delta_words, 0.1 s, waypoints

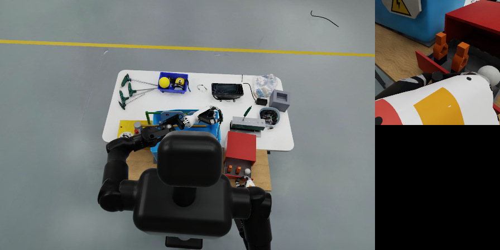R 291 1220 364, -54 35 77, 82 1 57, 14, tips -40 131 183, -44 170 202, -47 126 145, -65 132 133, -87 137 128. L 172 908 566, 92 -27 -29, 32 6 95, 17, tips 36 111 196, 39 165 208, 41 119 149, 61 124 139, 84 127 136. Camera 1284, 1 87 50, 100 -2 0

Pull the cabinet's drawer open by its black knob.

R right 1 up 2 near 2 tipaway 1 open 18t500497501i501505500l500500500 L left 1 tipaway 0 close 17t500499500i500500500
